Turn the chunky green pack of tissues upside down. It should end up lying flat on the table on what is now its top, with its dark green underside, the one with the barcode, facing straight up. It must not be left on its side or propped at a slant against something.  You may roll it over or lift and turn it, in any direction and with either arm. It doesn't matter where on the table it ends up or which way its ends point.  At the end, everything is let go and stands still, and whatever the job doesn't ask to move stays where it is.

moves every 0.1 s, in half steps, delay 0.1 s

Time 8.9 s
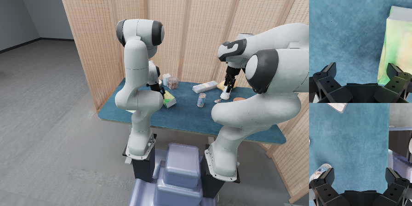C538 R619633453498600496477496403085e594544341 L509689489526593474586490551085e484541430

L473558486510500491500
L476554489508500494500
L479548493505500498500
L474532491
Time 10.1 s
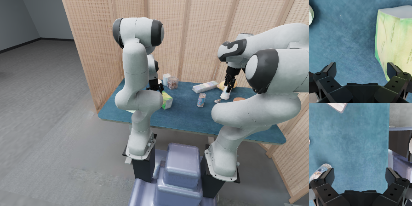C538 R619633453498600496477496403085e594544341 L506675489516594470586502551085e484538420

L616502626467498550500
L581534595473498533500
L547548566479496518500
L516546538485496505500
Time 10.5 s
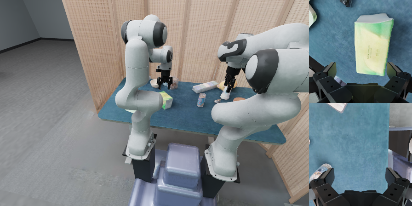C538 R619633453498600496477496403085e594544341 L521668502493592461583527549085e488543433

L501528522491496501500
L500510513
L500502511
L502502507
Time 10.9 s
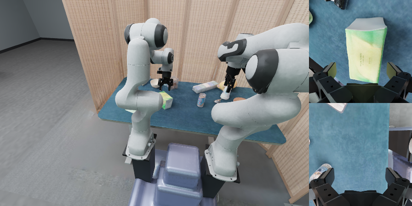C538 R619633453498600496477496403085e594544341 L522672505492590456582531549085e489547442

L501506504
L502508501
L503508499
L503504499
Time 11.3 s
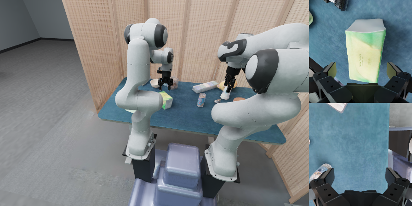C538 R619633453498600496477496403085e594544341 L522672506492589456581531549085e489547442

hold
hold
hold
hold
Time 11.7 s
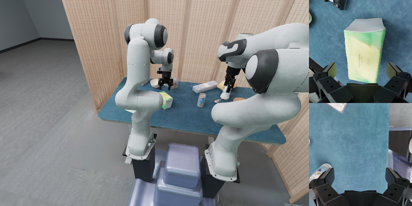C538 R619633453498600496477496403085e594544341 L522673506492589456582531549085e489547443

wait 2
L503508499497498508500
L505516498493494514500
L506526494490494516500
L510536491490496516500
L508540488492498510500
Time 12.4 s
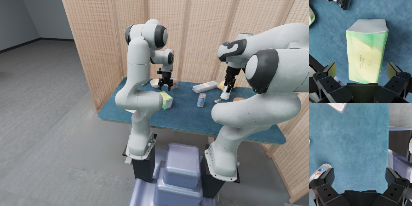C538 R619633453498600496477496403085e594544341 L522674505489588454579536550085e489548445

L505538485494500506500
L498532482
L493526485
L493528485505500498500
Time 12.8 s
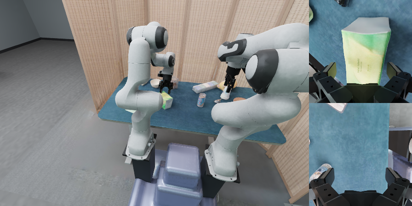C538 R619633453498600496477496403085e594544341 L522679503487586450578540548085e490551448

L493530483509498493500
L497536484514498484500
L500534481517500476500
L502530482519500471500
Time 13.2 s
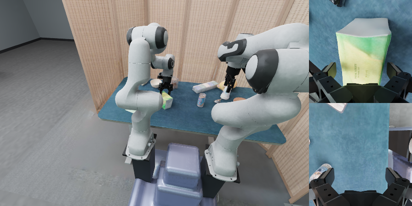C538 R619633453498600496477496403085e594544341 L522684502489588453579536549085e490551449

L503526480520498469500
L500514481517498476500
L500504483512498485500
L499498485507500492500
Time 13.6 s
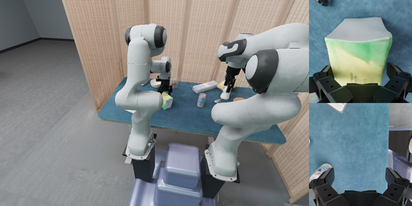C538 R619633453498600496477496403085e594544341 L522689502500591459582523552085e489549447

L502494488506500494500
L503496491506500496500
L503498492506498496500
L501498492
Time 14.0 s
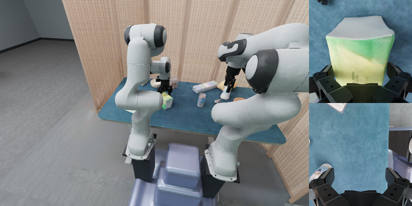C538 R619633453498600496477496403085e594544341 L523688501502592460583521552085e488548445

L498498493
L499498497
hold
hold
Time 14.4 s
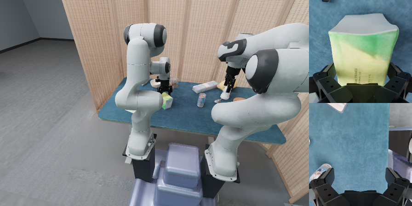C538 R619633453498600496477496403085e594544341 L523688500503592462583519553085e488547443

hold
hold
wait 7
L504502501498502499460
L504502501498502499460
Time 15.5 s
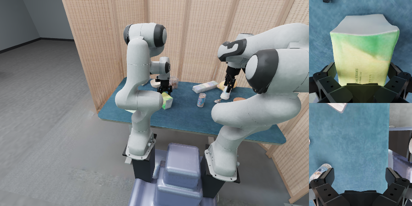C538 R619633453498600496477496403085e594544341 L522688500503593462583519553084e488547443

L504500501498500499460
L504498501500500500460
L508488494506506489460
L515476488512512479460
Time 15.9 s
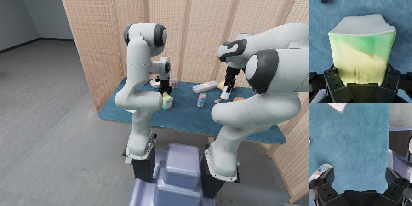C538 R619633453498600496477496403085e594544341 L523688500504593462583518552064e488547443

L524468479519518464460
L529462468526522456460
L529466455527524454490
L527472448527522454490
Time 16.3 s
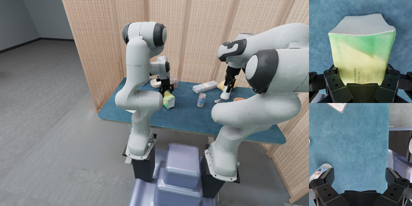C538 R619633453498600496477496403085e594544341 L529684500518593468589498546064e488545438

L525478447526522458490
L524482449525522460490
L524484451523522459490
L525486454523520459490
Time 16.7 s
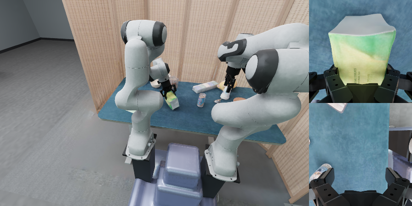C538 R619633453498600496477496403085e594544341 L536682494539589475589471535064e488542432

L527488454521520459490
L529490453520522456490
L534494453517524453490
L539494450514526448490
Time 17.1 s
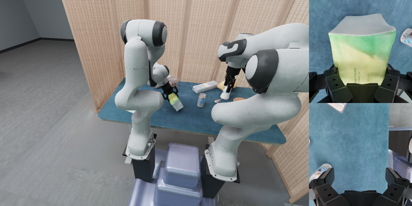C538 R619633453498600496477496403085e594544341 L542682488556580479583448522064e488541430

L541500451511528440490
L541506455508528435490
L534516465506524443490
L524522479503520450490
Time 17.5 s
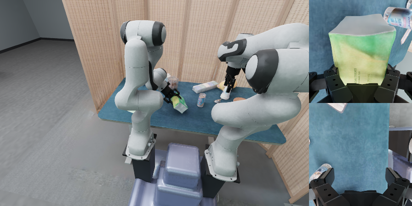C538 R619633453498600496477496403085e594544341 L548683480572564474567426507064e486543435

L519520494500512464490
L513514505500506477490
L510504508499502485490
L509496505499500491490
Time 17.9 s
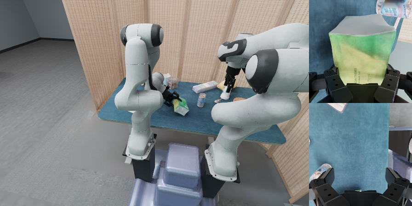C538 R619633453498600496477496403085e594544341 L549686478580552470556417502064e484548445

L506496502498500495490
L504494499
L504494499
L504494499
L504496499
L503496499
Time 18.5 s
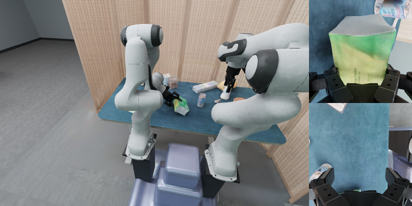C538 R619633453498600496477496403085e594544341 L550687479580551470554416502064e484549446

L503496499
L503496499
L501496498
hold
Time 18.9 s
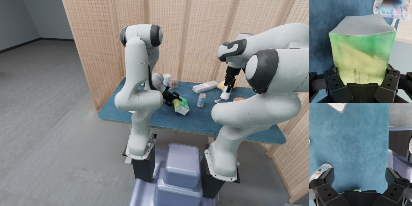C538 R619633453498600496477496403085e594544341 L550686479581550469553415503064e483549447

hold
hold
hold
L498498499500500500522
L496498501500500500522
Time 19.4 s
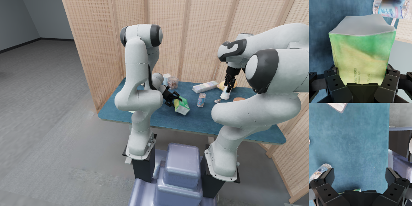C538 R619633453498600496477496403085e594544341 L551686478581550469553415503064e483549447

L491498501500500500522
L485498505500500500515
L474498508502502501506
L464498511
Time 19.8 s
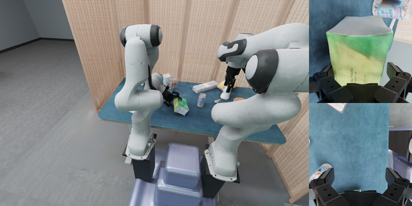C538 R619633453498600496477496403085e594544341 L550686479582549469552415503085e482549447

L452498517
L444496520
L441488522501500503500
L441482522501500504500
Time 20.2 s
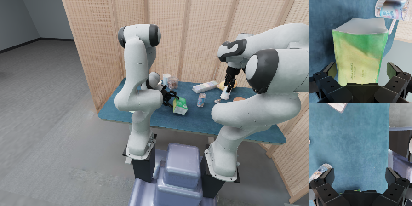C538 R619633453498600496477496403085e594544341 L544686481581549469552415502085e480549447

L446454519505500515500
L454428515508500524500
L467396509512500532500
L477372498514500539500
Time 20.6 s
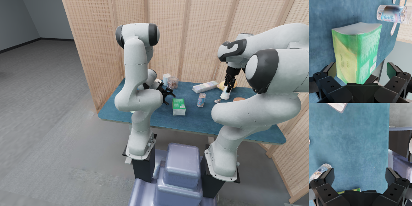C538 R619633453498600496477496403085e594544341 L536681486579554470556417501085e479546442

L486400486510500531500
L493436478507500522500
L497474473504500514500
L496498475499500508500
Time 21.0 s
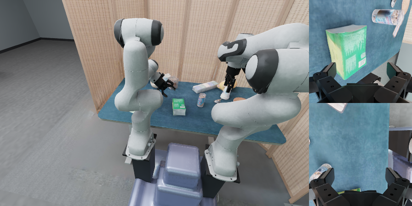C538 R619633453498600496477496403085e594544341 L534667488572565474566425496085e483539424

L497508480
L499508485
L499504491
hold
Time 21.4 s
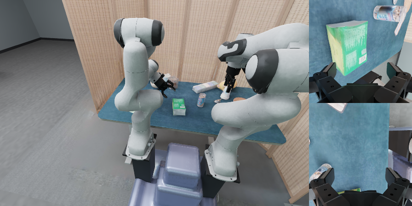C538 R619633453498600496477496403085e594544341 L534667485571565472567426497085e484539421

hold
L496500505
L497500503
hold
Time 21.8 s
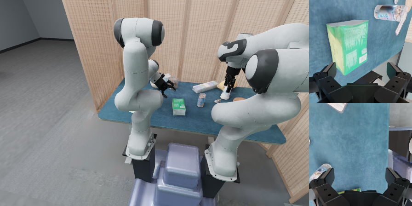C538 R619633453498600496477496403085e594544341 L534667485570566473568427497085e484538421

hold
hold
hold
hold
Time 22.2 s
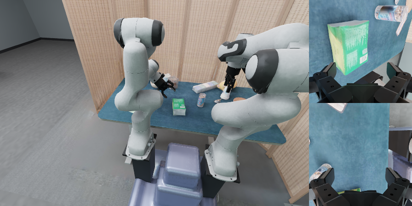C538 R619633453498600496477496403085e594544341 L534667485570567473568427496085e484538420

hold
hold
hold
hold
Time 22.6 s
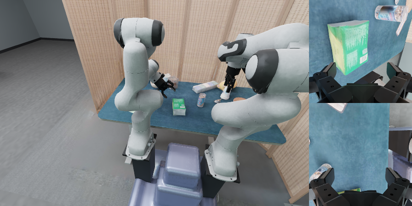C538 R619633453498600496477496403085e594544341 L534667485570567473568427496085e484538420

hold
hold
hold
hold
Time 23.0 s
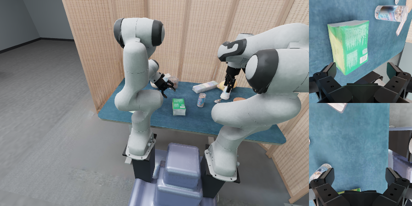C538 R619633453498600496477496403085e594544341 L534667485570567473568427496085e484538420

hold
hold
hold
hold
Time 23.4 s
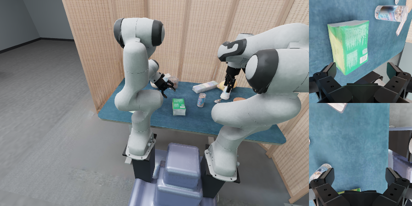C538 R619633453498600496477496403085e594544341 L534667485570567473568427496085e484538420

done
